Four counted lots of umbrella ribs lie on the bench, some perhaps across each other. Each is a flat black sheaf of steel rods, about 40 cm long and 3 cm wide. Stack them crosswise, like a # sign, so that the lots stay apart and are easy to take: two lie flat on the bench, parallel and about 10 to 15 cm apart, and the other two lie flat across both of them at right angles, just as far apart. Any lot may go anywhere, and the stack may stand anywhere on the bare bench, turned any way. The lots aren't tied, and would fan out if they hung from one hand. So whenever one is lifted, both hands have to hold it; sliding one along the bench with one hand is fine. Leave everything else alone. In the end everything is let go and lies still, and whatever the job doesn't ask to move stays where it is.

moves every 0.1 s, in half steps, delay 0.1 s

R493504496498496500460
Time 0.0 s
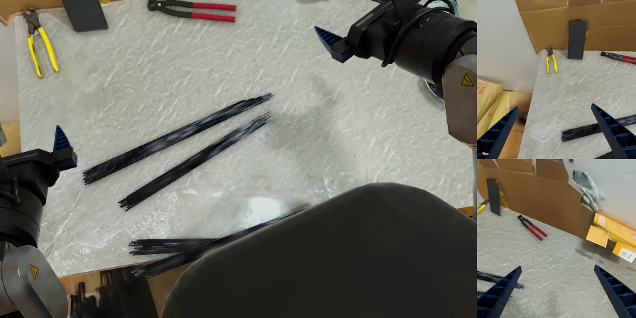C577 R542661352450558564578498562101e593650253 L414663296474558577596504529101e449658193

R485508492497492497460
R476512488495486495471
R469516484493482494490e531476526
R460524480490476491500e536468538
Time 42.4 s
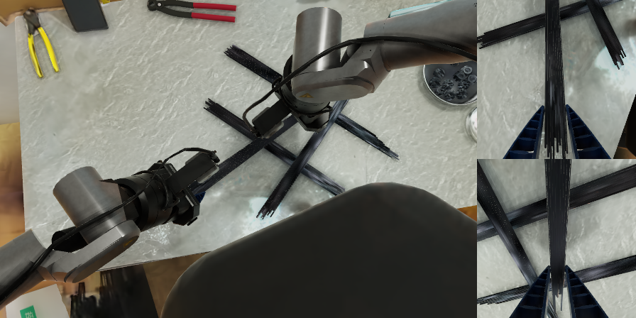C577 R531710324504600503438500578020e577601307 L479709284540586531561500421030e409623222

R495502563500484500490 L525506531500484500490
R496502575500482500490e482522500 L529504540500482500490
R496500549502490500490e490518498 L519502525500490500490
R497506545500492502490 L521506524500490500490
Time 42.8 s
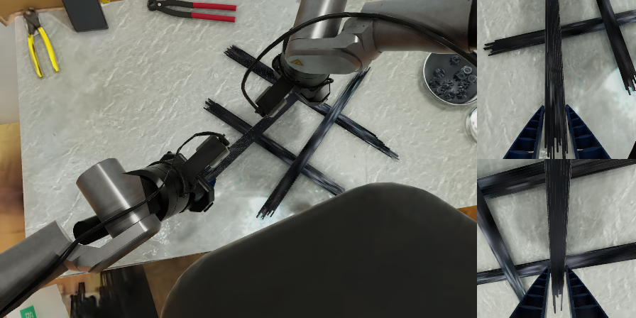C577 R530711336504600503429501571020e574603307 L484710291536586535570500429030e414628225

R496510557500484500490 L528510529500484500490
R495510561502486500490 L527510533500484500490
R496506540500492500490 L520508521500490500490
R496506532500494500490 L516508518500492500490e526522504
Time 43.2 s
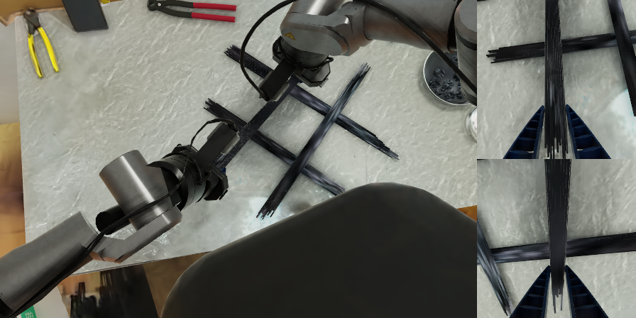C577 R530713347504600504422501562020e569607306 L489712297532586539577500437030e421633228

R495508530500494500490 L515510516500492500490
R496510526500494500490 L513510514500494500490
R497508522501496502490 L512508511500494500490
R498504518501498502490 L510506509
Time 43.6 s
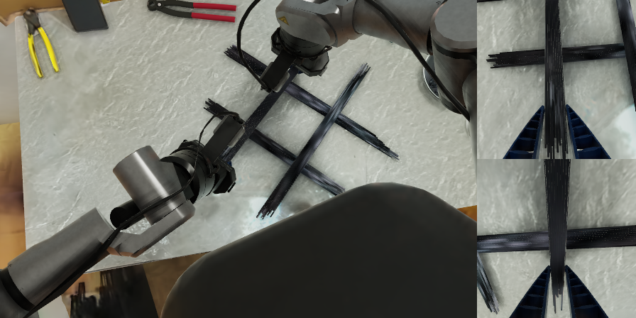C577 R530715351504600504419501559020e564610306 L491714300530586541580500440030e425636229

R497506512500498500490 L507506506
R496506509 L505508505500498500490
R496508509 L505510503
R498508508500498502490 L506510501500498500490
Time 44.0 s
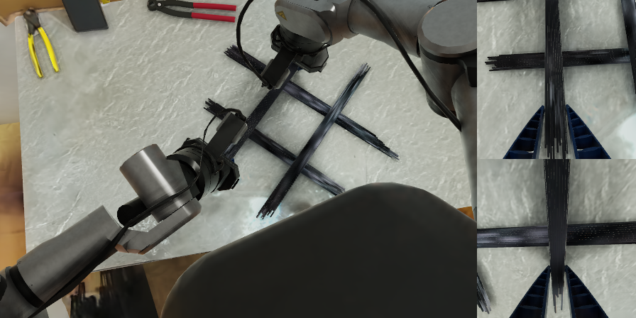C577 R530716354504600504418501557020e562611305 L492715301529586541582501442030e427637230

R496508507 L506510501
R497506505 L504508501
R496504501500500500527 L500506498498500500518
R496502499500500500527 L501504496498500500518
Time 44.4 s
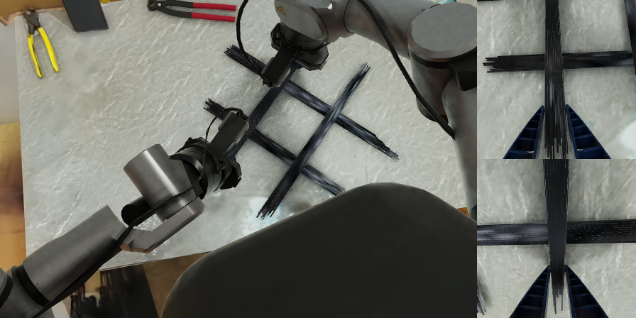C577 R530717355503600504418500557025e560613305 L493716302529586542582500443031e428638230

R499502498500500500521 L500502498500500500514
hold
hold
hold
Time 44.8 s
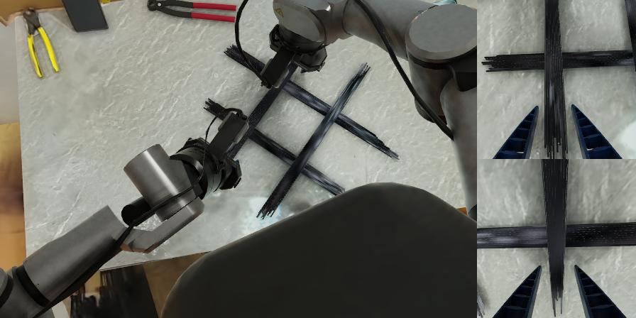C577 R529718355503600504418500557046e559613305 L493717302529586542582500443045e428638230

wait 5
R498482501500500500520 L500482500500500500520
R498464501500500500520 L500464500500500500520
R499436504502498500510 L497438503500500500510
R500420502 L497422505
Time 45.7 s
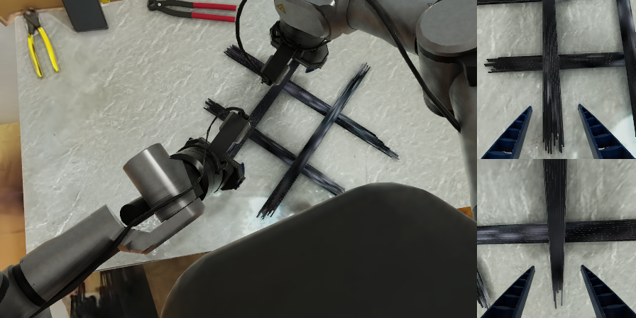C577 R529713354503600504418501557064e562609306 L494712301529587541582500443064e427637231

R497406503 L498406508
R497400503 L497398505
R495436503 L496436507
R493478502 L496478507e500500500
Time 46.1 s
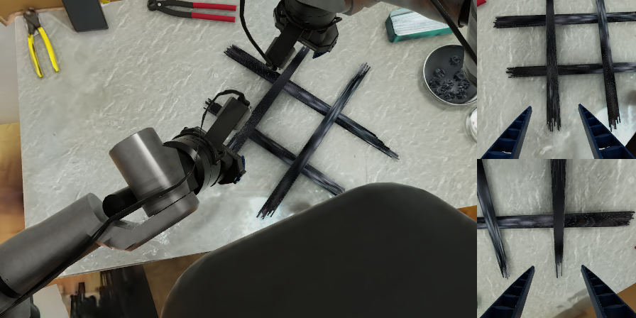C577 R530694355503600505417500556065e569599308 L494693301529586541582500443065e423631234

L496498501e503508495
hold
hold
hold
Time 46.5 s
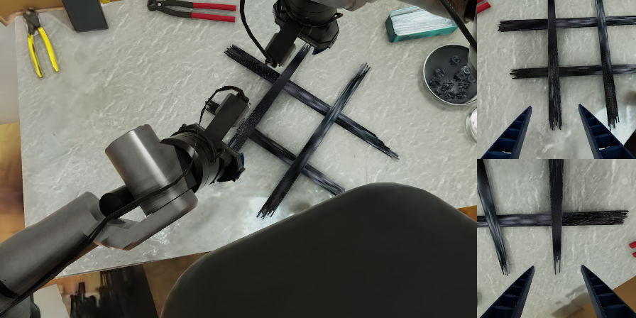C577 R530694355503600505417500556065e570598308 L493693301529587541582500443065e423631233

hold
hold
hold
hold
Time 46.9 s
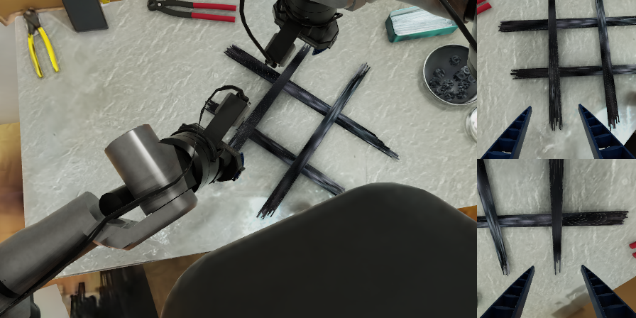C577 R529694355503600504417500556065e570598308 L493693301529586541582500443065e423631233

hold
hold
hold
hold
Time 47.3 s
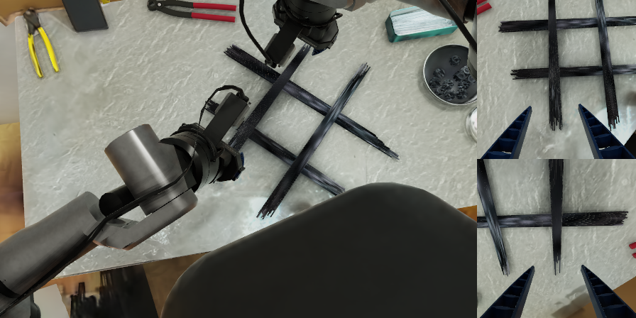C577 R529694355503600504417500556065e570598308 L493693302529586541582500443065e423631233

hold
hold
hold
hold
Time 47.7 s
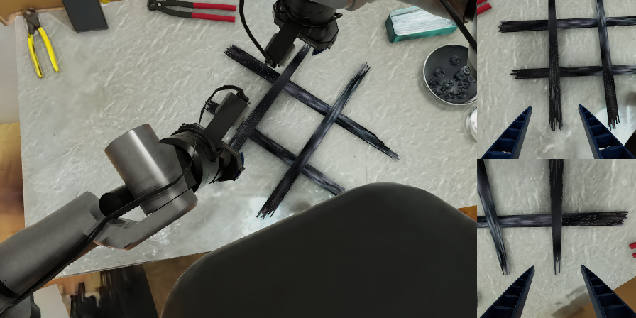C577 R529694355503600504417500556065e570598308 L493693302529586541582500443065e423631233

done
